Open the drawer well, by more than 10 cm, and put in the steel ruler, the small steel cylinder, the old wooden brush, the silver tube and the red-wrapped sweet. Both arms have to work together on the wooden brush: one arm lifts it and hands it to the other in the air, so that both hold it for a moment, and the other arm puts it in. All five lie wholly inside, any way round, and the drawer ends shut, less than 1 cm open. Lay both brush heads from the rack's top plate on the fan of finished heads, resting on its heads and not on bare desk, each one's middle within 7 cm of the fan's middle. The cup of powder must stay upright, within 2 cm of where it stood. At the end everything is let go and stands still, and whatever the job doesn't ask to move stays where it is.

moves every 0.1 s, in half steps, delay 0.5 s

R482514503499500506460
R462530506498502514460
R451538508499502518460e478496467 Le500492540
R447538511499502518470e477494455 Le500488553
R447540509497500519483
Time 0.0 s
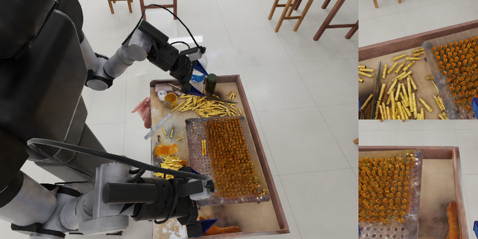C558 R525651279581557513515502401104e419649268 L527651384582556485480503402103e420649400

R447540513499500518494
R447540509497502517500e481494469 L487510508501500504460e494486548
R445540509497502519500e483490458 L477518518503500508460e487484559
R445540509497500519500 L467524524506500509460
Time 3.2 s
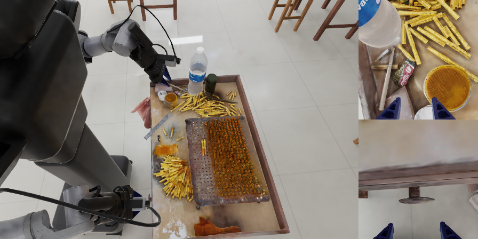C558 R464717288550583525506525403044e373632250 L490678409553585500478513403031e396639423

R494508499 L496502503e503488520
R496502501 Le505488519
hold
hold
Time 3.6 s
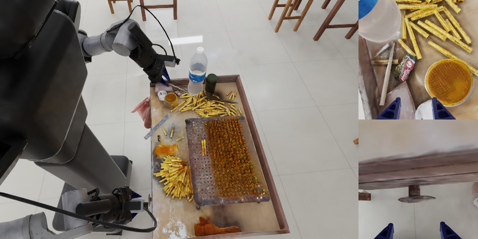C558 R463719288551582527507527404044e373631249 L489679410552585501478514403031e395638424

hold
hold
hold
hold
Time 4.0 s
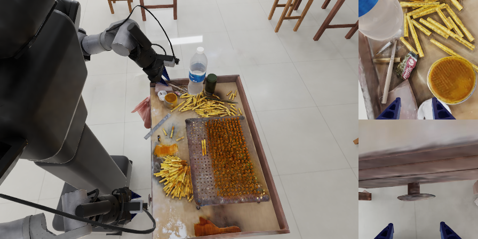C558 R463720288551582527506527404044e373631249 L488679411552585501478515404031e395637425

hold
hold
R513512506
R524526512
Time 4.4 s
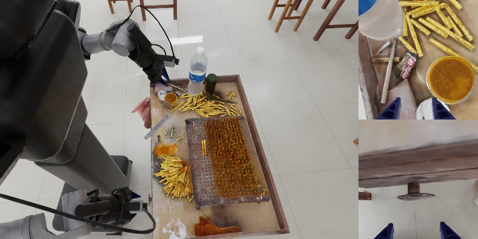C558 R462720288551582527506527404044e373631249 L488679410552586501478514403031e395637425

R531536517
R531540519
R529542516 L504510510503502504486
R526544512 L507520521507506507486
R520540509 L511528529509508509491
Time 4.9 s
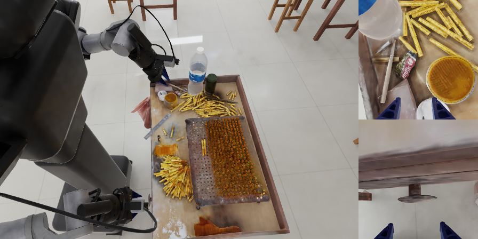C558 R464721289551582527506527404044e374632250 L488679410552586501478514403031e395636426

R515536508 L513530530509510507500
R507522503 L509518519505506503500
R502510500 L505514517505504503500
L507516517507506505500
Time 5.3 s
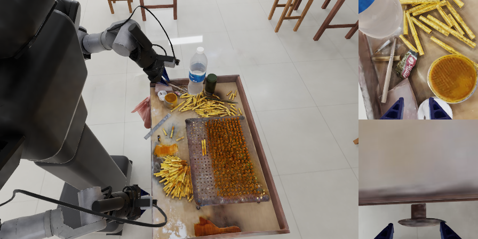C558 R470730292551582527506528404044e381638254 L489681412550587502476516404018e396636427

L507516519507506505500
L506510513
R502500500502500498464 L506510511502502502500
R500500500502500500464 L506510509503504504500
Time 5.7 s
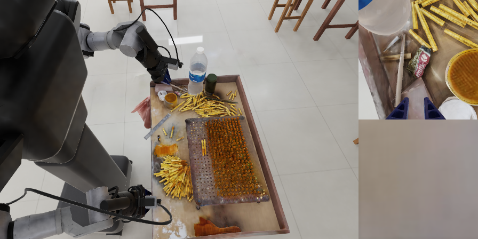C558 R472735293551582527506527404044e385641256 L490686417547588504471519406016e399635429

R498502498500500500478 L506508509
R500502498500500500493 L504508510502502502500
R500502498500500500493 L504508510504502501500
R500502500500500500493 L505506507
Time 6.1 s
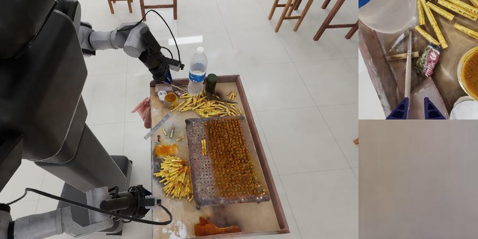C558 R473735293551582527507528404037e385641256 L491688420545589505468521408016e400634431

L505502505
hold
hold
hold
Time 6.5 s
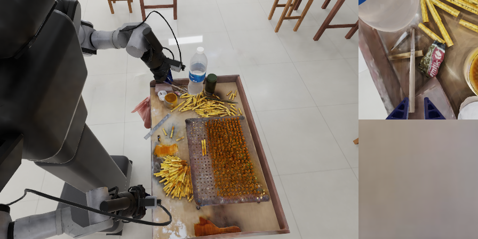C558 R473735294551581527507528404016e385641256 L492690422543590506466522409016e401634431

R477502498 L509514503500502502500
R455502495 L515528506503500504500
R436502494 L517538505
R432500495 L518540501
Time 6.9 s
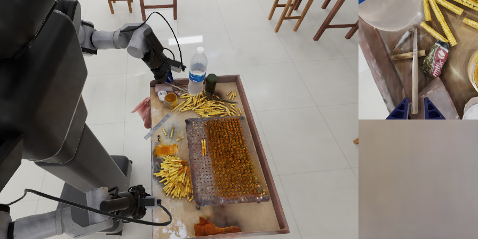C558 R473735294551581527507528404016e384640256 L492691422543590506465523409016e402634431

R430500495 L512534502
R431502497 L510526500
R431502497 L506514501
R431502497 L502506500
R429502497 L500502500500500502484
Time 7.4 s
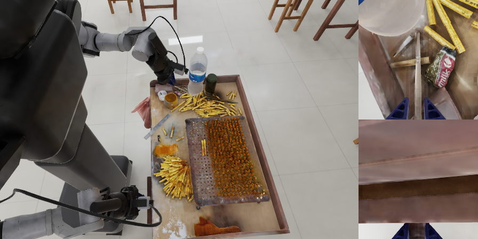C558 R464735293552581527507528404016e379637255 L495696423542591507465523409016e405635430

R429502497 L500500498500500502484
R429502497 L502500498500500500495
R429502499
R431502499 L491480495
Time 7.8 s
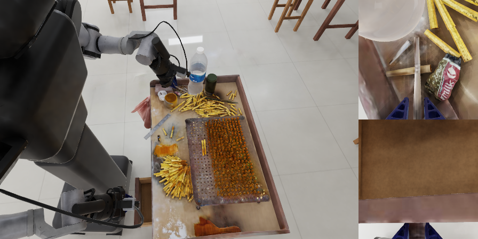C558 R450735292552581527507528404016e369631255 L497701424541591507465523409016e406637429

R433502499 L481458493
R458502501 L481440485
R480502503 L484436474
R491502506 L487442472
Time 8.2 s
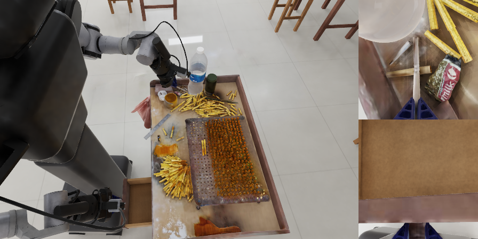C558 R439735291552581527507528404016e363625255 L497701424541591507465523409005e407636429

R490500504500500502514 L488446474
R492500503500500502508 L490446473
R494474503498496502500 L497464482
R493448497495492505500 L503486495e507484519
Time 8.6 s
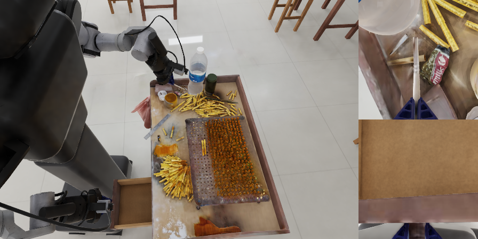C558 R430735290552581527507528404016e359621255 L493692421540591508465523409005e405635431

R506428501492486503500 Le504480524
R523420502490482502500
R524426500492484501500
R539436504488478504500
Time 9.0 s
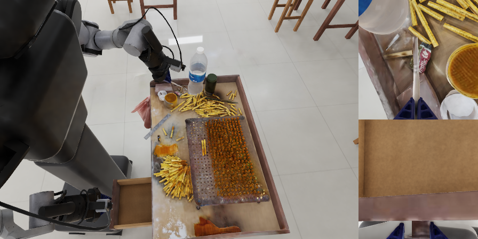C558 R428734291550582527508527404025e358619254 L491682415541591507465523409005e407634432

R550442506485472507500 Le503482518
R548456508492482499500 Le504480522
R542466507494484499500
R535468504491482506500
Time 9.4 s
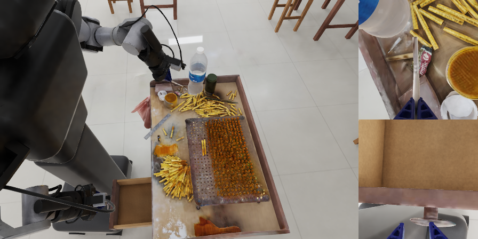C558 R427720291542586528517522404024e356614252 L491681415541591507465523409005e408632435

R546462509492482501500
R534472507494488499500e525528502 Le503482518
R527478506496490499500e521524505 Le505480519
R525480504496492501500
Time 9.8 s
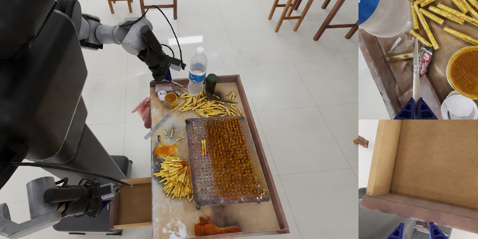C558 R432713292534590526530516406024e359617249 L491681416541591508465524409005e408631436

R525480504498492498500
R523482504498494498500
R519484503498494498500
R521484505498494498500 Le505482515
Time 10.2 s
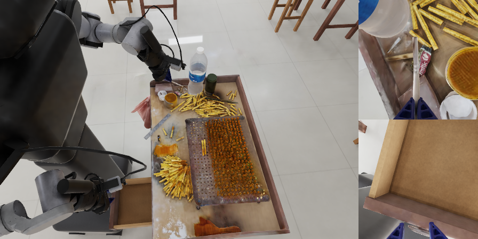C558 R437709293527593524540512409024e366623247 L491681416541591508465523409005e408629437

R519486503498494500500 Le505482515
R519486505498494498500
R516488501
R512492502
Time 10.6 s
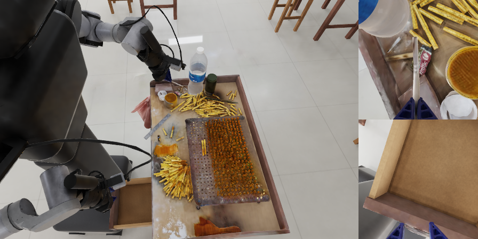C558 R440706293524594523545510411024e370627247 L491681416541591508465523409005e409628439

R510494500
R508494501
R508494501
R508494501
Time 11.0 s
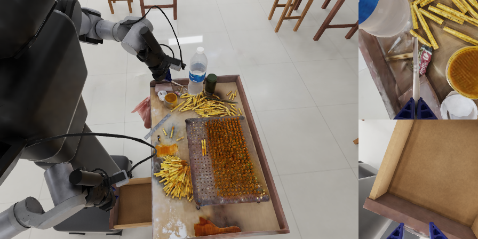C558 R441705294522595522548509413024e374630247 L491681416541591508465523409005e409627440

R506496499
R506498499
hold
hold
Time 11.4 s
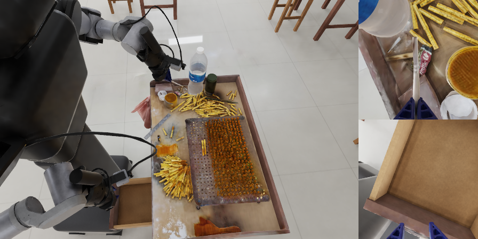C558 R442704294522595522548509413024e374630247 L491681416541591508465523409005e409627440

hold
hold
R518488511504490499500 L498500478499512496496
R536476521506478501500 L497500456498524490496
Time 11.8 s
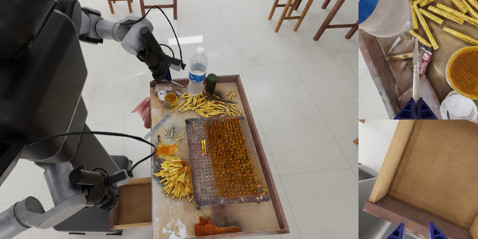C558 R442704294523595522548509413024e375631246 L491681416541591508465523409005e409626440

R552470522506472499500 L495500442498530488496
R557468525506470497500 L494500440498532488496
R554470524504470499500 L494500438498532488496
R554470524506470499500 L494502440498530490496
R556470523506470499500 L494502438498532488496
R556470521506470499500e606498481 L494500440498532488496
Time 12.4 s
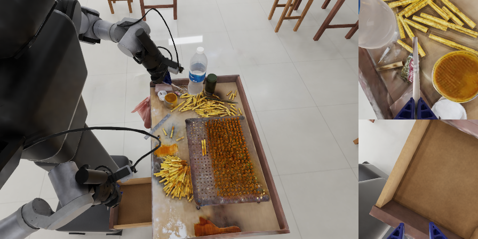C558 R448700298519594529559513421024e384634245 L491681408547588500454525415005e406626440

R556470523506470499500e608488478 L492502440498532488496
R556470521504470499500 L496500440498532488496
R553470526504470499500 L492502440498532488496
R555470526506472499500e596472495 L495500442498532488496
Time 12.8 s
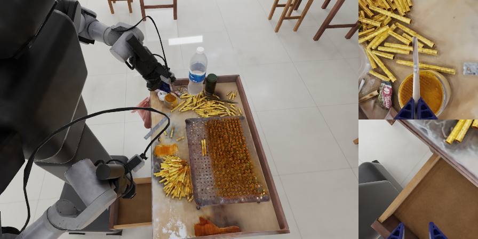C558 R459693304511592537576516437024e403639242 L490681395553584487438528427005e402625440

R554470524506472501500e596462491 L495502442498532488496
R556472519504470499500 L497502442498532488496
R553472526506470499500 L497502442498530488496
R550472530506472501500 L497500442500530488496e516506497
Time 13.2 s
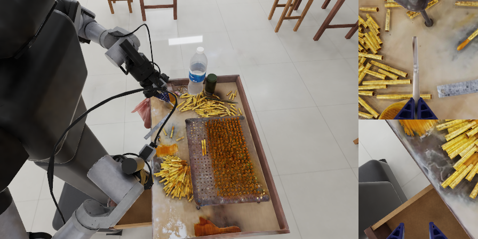C558 R468687309503590543587518454024e421637240 L490681384556579475426533441005e401624441

R545476537504474501500e578458522 L496502440500532488496
R539480542504476501500e575454524 L497500442498532488496
R524490522500486500500 L499502468499518492496
R512496526500490502500 L499502472499514494496
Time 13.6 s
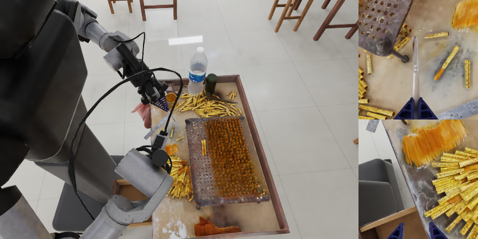C558 R480680316492588548596520479024e441631242 L488681370555573459417540461005e403624442

R507498533502490502500 L499502466499518492496
R510496535502490502500e530480520 L499500466499518492496
R505498521500494500500e526476508 L499502480501512496496
R506500513498496500500 L501500482499510496496
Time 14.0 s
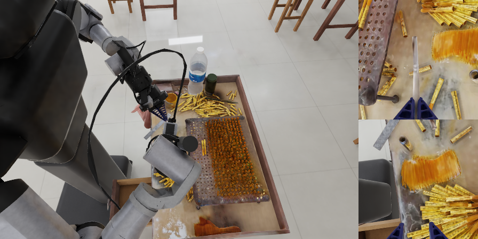C558 R487675324485586549598520496024e454625247 L488681359551568447414546477005e407624442

R500502514 L501500484499510496496
R501502516500498500500 L500500486501510496496
R500502512 L500500488501508496496
R502502512500498500500 L500500488500506498496
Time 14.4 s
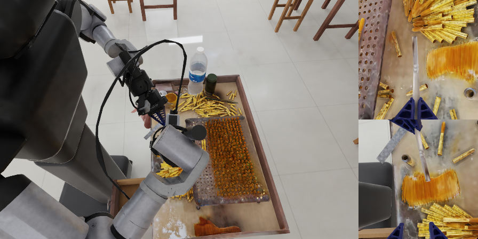C558 R488674330481585549598521502024e459623251 L487681353548566442414549485005e410625442

R502502512e511486502 L500502488500506498496
R502502510500498500500e512486502 L502500488499508496496
R501502504 L501500492500506498496
hold
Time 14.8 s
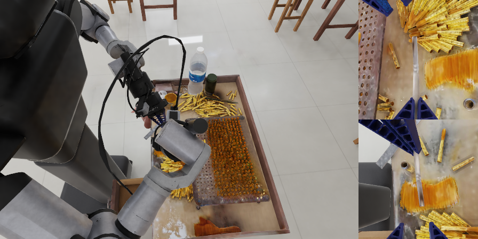C558 R489674333480585549598521505024e461621253 L487681350546564439415552491005e413625442

hold
hold
hold
R497514509
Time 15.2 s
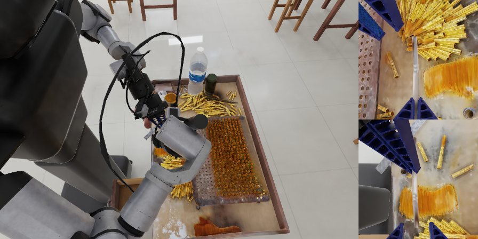C558 R489674336479585549598520506024e463620254 L487681347544563436415553494005e415625442

R492524515
R490526514
R493516507
R495514505
R497514507
R495514507
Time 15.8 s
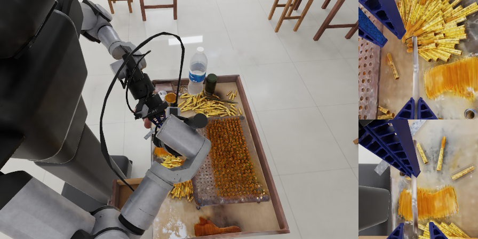C558 R489675337479585549598520506024e463620255 L487681347543563436415553495005e415624442

R497512507
R497512505
R497512505
R497510505
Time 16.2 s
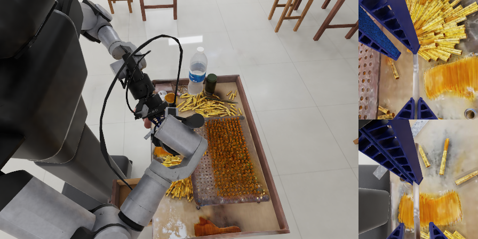C558 R487679339479585549598520506024e462622257 L487681347543563436415553495005e415624442

R498506502
hold
R498502498500500500476
R498502498500500500476
